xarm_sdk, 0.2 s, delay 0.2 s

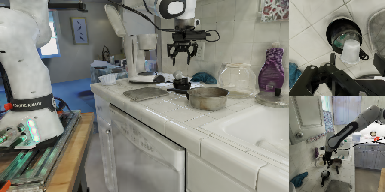R 577 286 153, 3 31 -95, -99 13 1, 68. Camera 277 -643 274, 11 95 -28, 99 -13 -5
arm.set_servo_cartesian([576.9, 285.5, 152.8, 179.7, 18.1, -97.4])
arm.set_gripper_position(657)

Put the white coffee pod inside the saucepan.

arm.set_servo_cartesian([575.0, 302.0, 153.4, 179.5, 20.6, -96.4])
arm.set_gripper_position(660)
